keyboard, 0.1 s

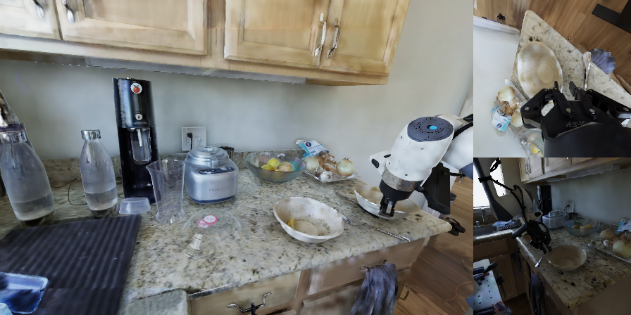R 506 333 554, 32 83 46, -50 56 -66, 34. Camera 398, 2 31 95, 100 -5 0

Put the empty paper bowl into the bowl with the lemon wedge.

> d1 f2 w1
